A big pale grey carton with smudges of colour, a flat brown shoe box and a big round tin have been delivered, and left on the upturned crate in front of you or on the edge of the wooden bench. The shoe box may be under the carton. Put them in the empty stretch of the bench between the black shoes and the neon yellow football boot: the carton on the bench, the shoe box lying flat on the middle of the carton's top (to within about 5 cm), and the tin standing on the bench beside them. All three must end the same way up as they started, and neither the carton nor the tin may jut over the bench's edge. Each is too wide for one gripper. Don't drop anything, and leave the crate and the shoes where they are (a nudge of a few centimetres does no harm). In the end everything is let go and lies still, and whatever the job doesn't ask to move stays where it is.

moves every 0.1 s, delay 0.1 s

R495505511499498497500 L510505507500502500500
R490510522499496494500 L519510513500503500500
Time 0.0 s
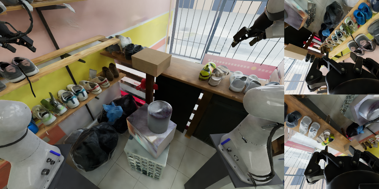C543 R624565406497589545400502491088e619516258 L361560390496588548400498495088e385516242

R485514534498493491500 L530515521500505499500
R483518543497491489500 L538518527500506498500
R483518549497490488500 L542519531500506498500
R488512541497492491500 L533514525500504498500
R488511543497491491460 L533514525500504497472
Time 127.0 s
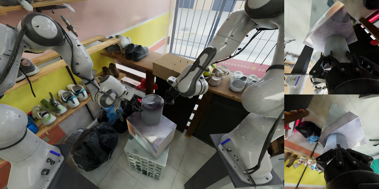C543 R538668403458591502515508401000e614519380 L496670396557582510486498599061e401535371

R450489491501498508500 L542476504503501493500
R445488490501497509500 L547475504503501492500
R440487489501497509500 L551473504503501492500
R436486489501497510500 L555470504504501491500
R431484488501497511500 L560468505504501490500
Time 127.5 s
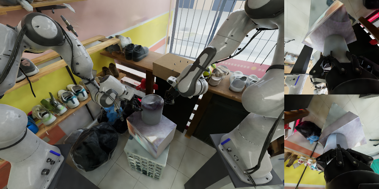C543 R538668403458591502515508401000e614519380 L496670397557582510486497599061e401535371

R426483487501496511500 L564466504504502489500
R421482487501496512500 L568464505504502489500
R418481486501496513500 L572462505504502488500
R414480485501496513500 L575460505505502487500
R414480485501496513500 L575460505505502487500
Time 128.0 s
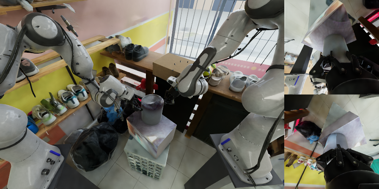C543 R538668403458591501515509402000e615519380 L496670398557581511485497599061e401535371

R413480485501496513500 L575460505505502487500
R413480485501496513500 L574461505505502487500
R413479485501496513500 L574461505505502487500
R413479485501496513500 L574461505505502487500
R413479485501497512500 L574461505505502487500
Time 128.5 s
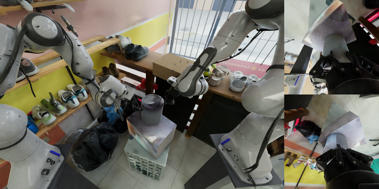C543 R538669403457591501516509402000e616520380 L496670398557581511485497599061e401535371

R417480486501497512500 L570463504504502488500
R421481486501497511500 L567465504504502489500
R425482487501497510500 L563467503504502490500
R430484488501498510500 L558469502503502490500
R435485489501498509500 L554472502503502491500
R440486489501498508500 L550474501502502492500
R445487490501499507500 L545476500502501493500
R450489491501499507500 L541479500502501494500
R455490492501499506500 L537481499501501495500
R460491492500499505500 L532483498501501495500
R464492493500500505500 L528486497500501496500
R469494494500500504500 L524488497500501497500
R474495495500500503500 L519490496
R479496495 L515493495499501499500
R484497496500501502500 L510495495
R489498497500501501500 L506498494499501500500
R493500498500501500500 L502500493498501501500
R498501498500502499500 L497502492498501502500
R498501498 L497502492498501502500
R498501498 L497502492498501502500
R498501498 L497502493498501502500
R498501499 L498502493498501502500
R498501499 L498502493498501502500
R498501499 L498501494
R499501499 L498501495
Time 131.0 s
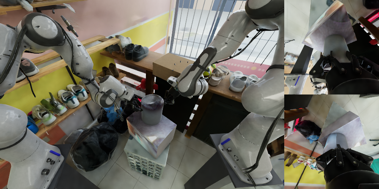C543 R538669403457590501516509402000e616520380 L496670397557582510486497599061e401535371

R499501499 L499500497
R499501499 L499500497
R499501499 L499499498
R499501499
R499501499
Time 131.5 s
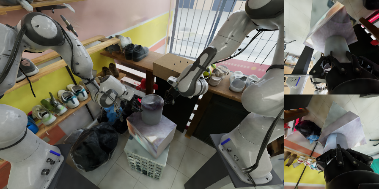C543 R538669403457590501516509402000e616520380 L496671396556583509487498599061e401535371

R499501499
R499501499
hold
L501499501
R499499498 L501499502
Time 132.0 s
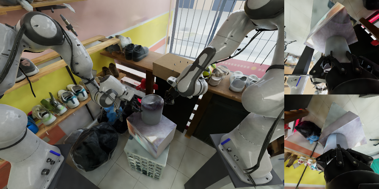C543 R538669403458591501515508401000e615520380 L495671395555583508487498599061e401534371

R499499498 L501499503
R499499498 L501499503
R499499498 L501499503
R499499498 L501499502
R488496495500499502500 L511495503501499498500
R476494491500498504500 L520490503501500496500
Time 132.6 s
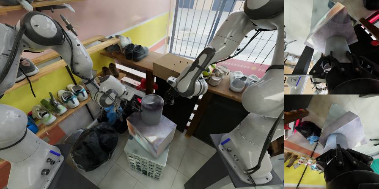C543 R538669403458591502514508401000e614520380 L495671395555583508487499599061e401534371

R465492488500498505500 L531485503502500494500
R453489485500497507500 L542480504503501492500
R442486481499496509500 L552475505504501490500
R432484478499495510500 L562471505505502488500
R431481479500495511500 L563467506505502487500
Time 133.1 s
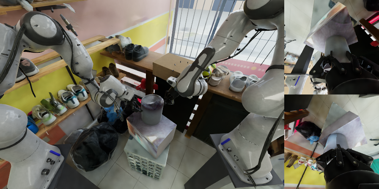C543 R538669403458591502514508401000e614520380 L496670395555583509485500599061e401534370

R430479480500495511500 L564463507506502487500
R429477482501496511500 L566460509507502486500
R428474483501496511500 L567456510508502486500
R427472484502496512500 L568453510508502485500
R426470485502496512500 L569449511509503485500
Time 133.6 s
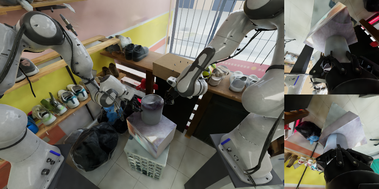C543 R538669403458591502514508401000e614520380 L496670395555583509484500599061e401534370

R427467486502496512500 L570446509509503485500
R428464489503496512500 L571444507509504485500
R429461490502497512500 L571442506508504485500
R430457490503497512500 L572440506508504485500
R430455490502496511500 L573439505507503485500
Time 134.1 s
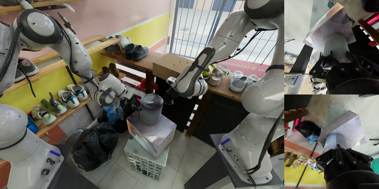C543 R537669402458591501514508401000e614520380 L495668397555583510483499599061e401532370

R432454489502496511500 L574439504507503485500
R433454488502496511500 L575440503507504485500
R434455488502496511500 L576440502506503485500
R434459488502496510500 L577444502506503485500
R435462488501496510500 L577448502505503485500
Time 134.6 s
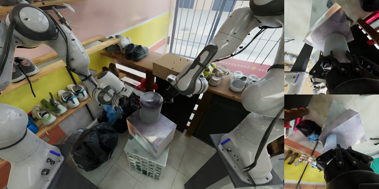C543 R536664402457590502514509401000e616517378 L494664397555583512484497599061e399529368

R432464485501497510500 L575451500505503485500
R430465483501497511500 L573452497505503485500
R427466481502497511500 L570453495505503485500
R424466479502497511500 L567453493505503485500
R421465479502497511500 L564454492506503484500
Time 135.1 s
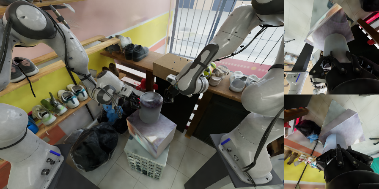C543 R535663401457590501515508401000e615516376 L493663396555583511484498599061e399527367

R418465479503497511500 L562454492506503484500
R417465480503497511500 L561454493506503484500
R417465481504497512500 L562453494507503484500
R421469485504498512500 L565457498507503484500
R424473488504498512500 L568460501507503483500
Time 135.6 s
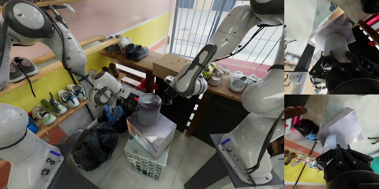C543 R532663397458591500515507401000e613515376 L490663392554583510485499599061e398526366

R426478491504498512500 L571465504507503483500
R427482493504498512500 L572469506508502483500
R428485494504498512500 L573473508508502483500
R428488495503497512500 L573478509508502483500
R430489494502497512500 L572481508507503484500
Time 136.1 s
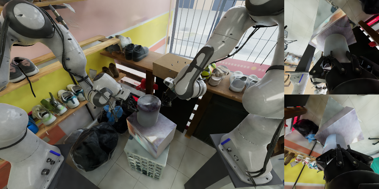C543 R531665394458591501515508401000e609516377 L489665390554584509485499599061e398526367

R433488495502497512500 L570482509507503484500
R438488496502497511500 L567484510507503486500
R443488497502497510500 L564485510506503486500
R456488502502498508500 L554487511506503488500
R470491506502499506500 L545489510506502490500
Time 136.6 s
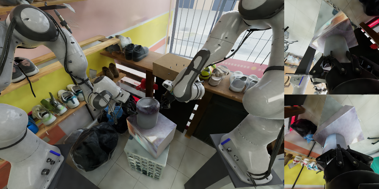C543 R529669393458591499515506401000e607520379 L487669388553584507485501599061e399529368

R481493508503500504500 L536493509505502492500
R492496511503500503500 L526497508505502494500
R501498513503501501500 L518500507504502495500
R509500514503501500500 L510503506503502497500
R509500514 L511503506503502497500
R509500513 L511503506503502496500
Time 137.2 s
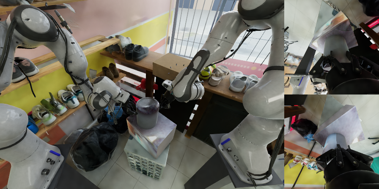C543 R529669393458591500515507401000e607520379 L487669388553585507485501599061e399529368

R510500511 L511503506503502496500
R510501509 L511503506503502496500
R510501509 L511503506503502496500
R510501509 L511503506503502496500
R510501507 L510503505503502497500
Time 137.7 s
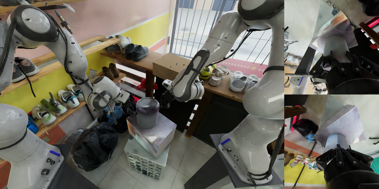C543 R529668395457590501514508401000e607520379 L487669388553584508485501599061e399529368

R510501504 L509503505503502497500
R509501501 L509504505503502497500
R507501500 L509504505502502498500
R505500499 L508504505502502498500
R504499498 L508504505502502498500
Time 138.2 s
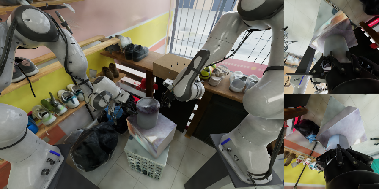C543 R531669397458591502514509401000e607520379 L488669388554584508485500599061e399530369

R503499497 L508504505502502498500
R502499497 L508504505502502498500
R501499498 L508504505502502498500
R500498499 L508504505502502498500
R499498499 L508504505502502498500
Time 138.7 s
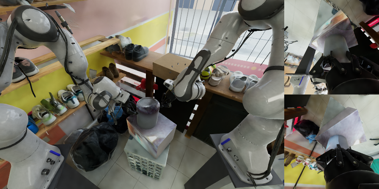C543 R532669396458591502514509401000e608520379 L488669388554584508485500599061e399530369

R499498499 L508504505502502498500
R499498499 L508504505502502498500
L508504505502502498500
L508504505502502498500
L508504505502502498500
L508504505502502498500
L508504505502502498500
L508504505502502498500
L508504505502502498500
R497500498 L508504503502502498500
R495500497 L507504502502502497500
R492500495 L507503501502502497500
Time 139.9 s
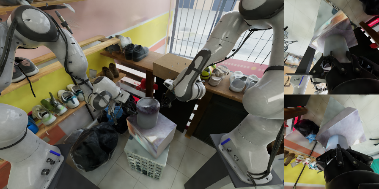C543 R531669396458591502515509402000e608519379 L488669388554584508485500599061e399530369

R491500495 L507503500502502497500
R491501494 L506503499502502497500
R490501495499501500500 L505503498502502497500
R492501496 L505503498502502497500
R493501498 L505503498502502497500
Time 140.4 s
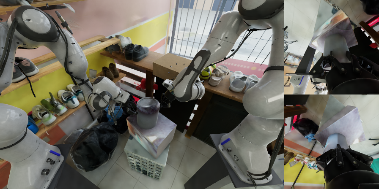C543 R530668394457590501516509402000e607519379 L488669388554584508485500599061e399530369

R493501498 L506503498502502497500
R494501498 L506502498502502498500
R494501498 L506502498502502498500
R494501498 L506502498502502498500
R494501498 L506502498502502498500
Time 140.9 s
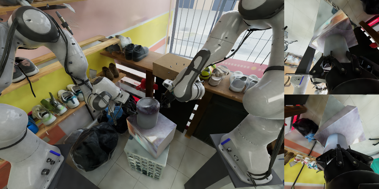C543 R530668394457590501516509402000e607519379 L488669388555583509485500599061e399530369

R494501499 L506502498502502498500
R494500500 L507502499502502498500
R495500500 L507501499501502498500
R495500500 L508501499501502498500
R496500500 L508500499501502498500
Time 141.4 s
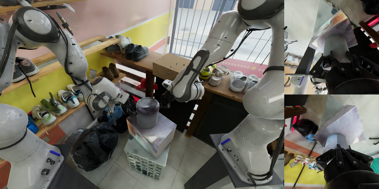C543 R529668394458591501514508401000e606519379 L487670388555583509485499599061e399530369

R496500500 L508500499501502498500
R496500500 L508500499501502498500
R496500500 L508500499501502498500
R496500500 L508500498501502498500
R496500500 L508500498501502498500
R496500500 L508500498501502498500
R496500500 L508500498501502498500
R496500500 L508500498501502498500
R489499499500499502500 L515497499502502496500
R483497497500499503500 L521494500502502495500
R476496495500499504500 L528491500503502494500
R469494494500498505500 L534488501503502493500
R464492492500498506500 L539486501503502492500
R459491491500497507500 L543484502504502491500
R458489492501498507500 L545481503504502491500
R457486494501498507500 L546478504505502490500
R456484495502498508500 L548474505505502490500
R454482496502497508500 L549471506506502489500
R453479497503497508500 L550467507506502489500
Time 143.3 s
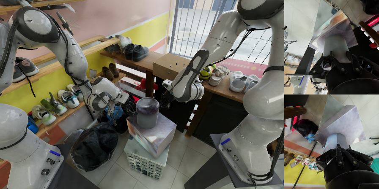C543 R529668394458591501514508401000e606519379 L487670388555583509485499599061e399530369

R452477498503497509500 L552464508507502488500
R452473498503497509500 L551461508507502488500
R452470498503497509500 L551457508507502488500
R452467498503497509500 L551454508506502488500
R452464498503497509500 L551451508506502489500
R451462498503498509500 L550449508506502489500
R450460497502498509500 L549447507506502489500
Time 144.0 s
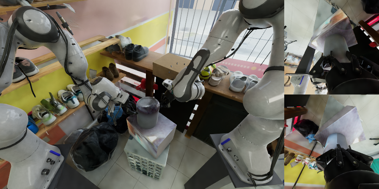C543 R530667394458591502514509401000e606518377 L488668389555583510485498599061e399530369

R450460497502498509500 L548446506505502489500
R449461496502497509500 L548447505505502489500
R449464496502497509500 L548450505504502490500
R449468496501497509500 L548454505504502490500
R449471496501497509500 L548457505504501490500
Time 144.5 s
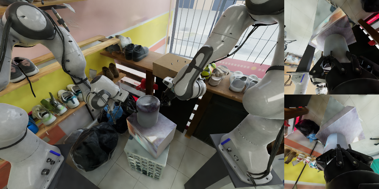C543 R530663395458591503514510401000e607514374 L488664389556582511485497599061e397527367

R449473496501497509500 L548459505504501490500
R449477496501498509500 L548463505504501490500
R449481496501498509500 L548468505504501490500
R449486496501498509500 L548472505504501490500
R449491496501497509500 L548477505504501490500
R449495497501497509500 L548482505504501490500
R448498498502498510500 L548486507504501490500e511518509
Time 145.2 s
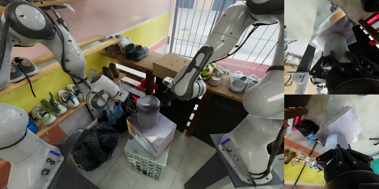C543 R530663393459591502515509401000e607514374 L488665388556582510486497599061e397527367

R450499499502498510500 L545489508504501490500e510519509
R452498500501498509500 L543490509503501491500
R456495501501498509500 L539489509503500492500
R460492502501497508500 L535487508503500493500
R466492502501497507500 L527490507502500495500
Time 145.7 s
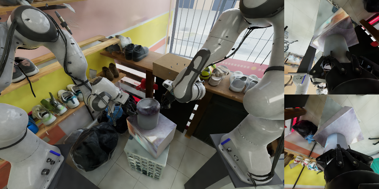C543 R530667392459591501514507401000e605517377 L488668387556582509487499599061e398530369

R473493504501498506500 L520493506502500496500
R479495505501498505500 L514495505501500497500
R485496507501498504500 L509498505501500499500
R485496507501498504500 L509498505
R485496506501498504500 L509497504
R485496506501498504500 L509497504
R485496506501498504500 L509497504
R485496506501498504500 L509497504
R485496506501498504500 L509497504
R485496506501498504500 L509497504
R485496506501498504500 L509497504
R485496506501498504500 L509497504
R485496506501498504500 L509497504
R485496506501498504500 L509497504
R485496506501498504500 L509497504
R485496506501498504500 L509497504
R474492501501498505500 L521491503502500496500
R463488496502497507500 L533484502503501494500
R449481495502496510500 L546474504504501491500
R436474493503496512500 L559464507506501488500
R435472494503496512500 L560461508506501488500
R434469495504496512500 L561457509507501487500
R434465496505495512500 L561452509507500487500
R434460497506495512500 L560448509507499487500
R433453499507494512500 L559440511507498486500
R433447500508493512500 L558433512507498485500
R430439505510491512500 L555425517506496484500
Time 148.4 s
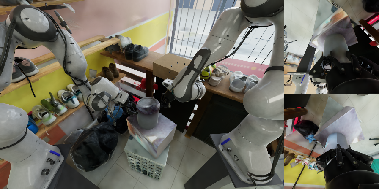C543 R530666393459591503514509401000e605516375 L488666388556582510485498599061e398529368

R427433511511490512500 L553418522506495483500
R422428521512488512500 L549412532505493482500
R500500500500500500500 L500500500500500500500
R500500500500500500500 L500500500500500500500
R489494500 L487516494499501504500
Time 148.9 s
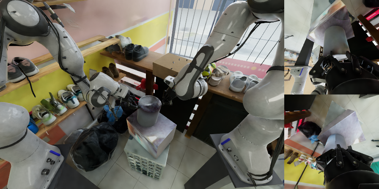C543 R532662396461592506513513402000e606512372 L491657392561578515482496598061e394525367

R494496501 L494511494
R500498502 L500507494
R501499502 L502505493
R501499502 L502505493
R505502507497500501500 L497510493497505504500
R508505511494500502500 L493514492495508507500
R508512511494500502500 L493525492495508507500
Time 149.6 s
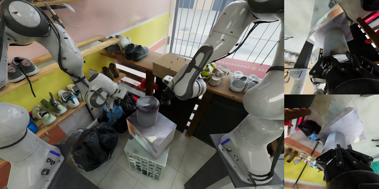C543 R530661396460591506514513402000e605512371 L488659392559579515481496598061e395525367

R508519509495500502500 L494532491495507506500
R507523505496500501500 L496538490496505504500
R506524501497499501500 L497538492497504503500
R507522503 L498534494498503502500
R503517503 L502524499
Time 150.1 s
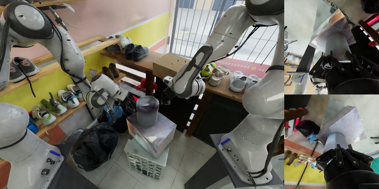C543 R530664397458591502512508401000e608516376 L487666390555583509486499599061e395528368

R500513504 L506515502500502500500
R498509503501497501500 L509508504
R497508503502497501500 L511505504501502499500
R496507503502497501500 L514504504
R494506503501497501500 L516504504
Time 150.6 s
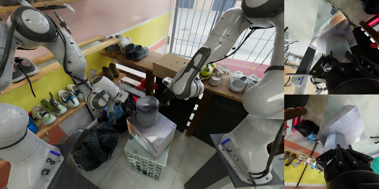C543 R529666397458591501512507401000e608518378 L487669390555583508486500599061e396531370

R494506502 L516503504
R494506502 L516503504
R494506502 L516503503
R494506502 L516503503
R494506502 L516503503
R494505502 L516503503
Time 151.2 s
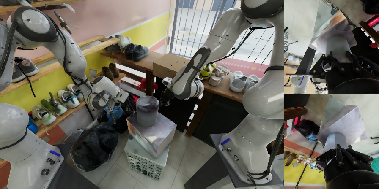C543 R529666397458591502513508401000e607518378 L486670390554584508486500599061e397531370

R494505502 L516503503
R494505502 L516503503
R495504501 L517503503
R495503500 L517502503
R495501500 L517502503
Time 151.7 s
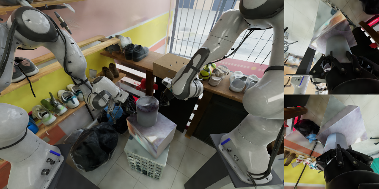C543 R529667398458591501514508401000e607519379 L486670390554584508486500599061e397531370

R495501499 L517502503
R495500499 L517502503
R496500499 L517502503
R496500499 L517502503501502498500
R496500499 L517502503501502498500
R496500499 L517502503501502498500
R496500499 L517502503501502498500
R496500499 L517502503501502498500
R496500499 L517502503501502498500
R486497496500499502500 L526498503501502496500
R476495494500499504500 L536494504502502494500
R468492492500498505500 L544489505503502493500
R459488490501498507500 L553484506503502491500
R457486492501498507500 L554480508504502490500
R456483493502498507500 L556476509505502490500
R455480494502498508500 L557472510505502489500
R454477496503498508500 L559468512506502488500
R453474496503498508500 L559465512506502488500
R453470496503498508500 L560461512506502488500
R453467497503498508500 L560457512506502488500
R453463497503498508500 L559454512506502488500
R453460497503498508500 L559451511506502488500
R453458496503498508500 L559448510506502488500
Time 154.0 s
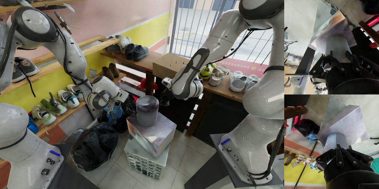C543 R529668398458591502514508401000e607519379 L486670390554584508486499599061e397531370

R453456495503498508500 L559446507506503489500
R500500500500500500500 L500500500500500500500
R500500500500500500500 L500500500500500500500
L501498502
R497496499 L497499504
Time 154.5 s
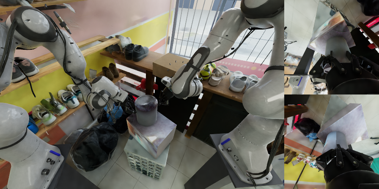C543 R527666399456590502515509402000e608518378 L485670392554584509484499599061e396531370

R496495499 L497499504
R496495499 L497499504
R497498499 L499499505
R498501498500500500500 L502499506501500499500
R498501498 L503499506
R499503497 L504500505
R499503497500500499500 L505501504500502499500
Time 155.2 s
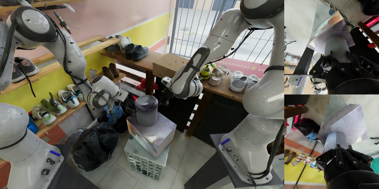C543 R528666399457590502514509401000e608519379 L485669393554583510484499599061e396531370

R498503496 L504501502
R497502496 L503502500
R496500496 L503503499
R496500496 L502503499
R496499496 L502503499
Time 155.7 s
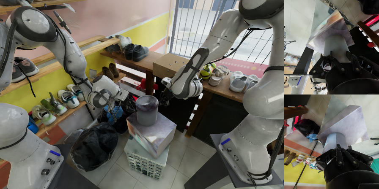C543 R528667399458591502515509401000e607519379 L486669394555583510485498599061e396531370

R496499496 L502503499
R496499496 L502503499
R495499495 L502503499
R495499495 L502503499
R495499495 L502503498
R495499495 L502502498
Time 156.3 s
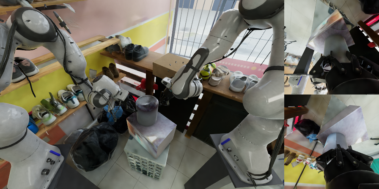C543 R529667399458591502515509401000e607519379 L486669394555583510485498599061e395531370

R495499495 L501501497
R495499495 L501501497
R495498495 L501501497
R495498495 L501501497
R491497495 L504499497500500499500
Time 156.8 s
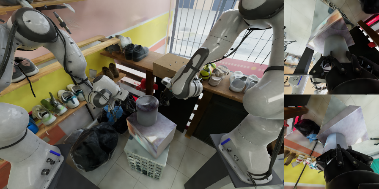C543 R529667399458591502515509401000e607519379 L486669394555583509486498599061e395532371

R488496494500500502500 L507496498
R483495494 L511494498501500498500
R478493493500499503500 L515491499501500497500
R474492492500499504500 L520489500502500496500
R469491491500499505500 L524487500502500495500
R464490491500499505500 L529484501503501494500
R459489490500498506500 L533482502503501494500
R454487489500498507500 L537480503503501493500
R449486488500498508500 L542477503504501492500
R445485488500497508500 L546475504504501491500
R440484487500497509500 L550472505505501490500
R435483486500497510500 L555470505505501490500
R430481485501497511500 L559468506506501489500
R425480485501496511500 L564465507506501488500
R420479484501496512500 L568463507506501487500
R416478483500496513500 L571461507507502487500
R412477482500496513500 L574460507507502486500
R412476482500497513500 L574460506507502486500
R500500500500500500500 L500500500500500500500
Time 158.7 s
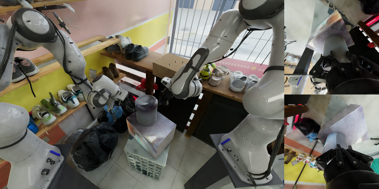C543 R526666400456590502516511402000e607519379 L484670395555583509485499599061e394532371

R500500500500500500500 L500500500500500500500
R504501499 L504498499
R498498498 L499499501
R496496497 L496499502
R495496497 L496499502
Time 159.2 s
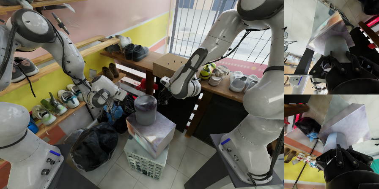C543 R526667401456590503516511402000e606520379 L484671395555583508486500599061e392533372

R495496497 L496499502
R495496497 L493499502
R495496497 L490499502
R495496497 L487499501
R495496497 L484499501
R495496497 L482499500
R495496497 L482499500
R496497496 L483499500
R496497496 L483499501
R497497496 L484499501
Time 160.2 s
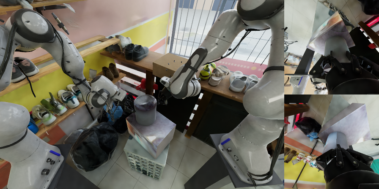C543 R525667401456590503516511402000e606520379 L483671394555583508486500599061e391533372

R497497496 L484499501
R497497496 L484499501
R497497496 L485498502
R497497496 L489497502
R497497496 L493497501
R497497496 L498497500
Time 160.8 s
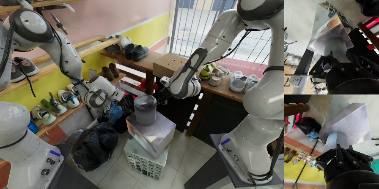C543 R525666401456590503516511402000e606520379 L480671395555583508485500599061e390533372

R498497495 L500498500
R498497495
R498497495 L502500500
R498497495 L502501500
R498497495 L502501500
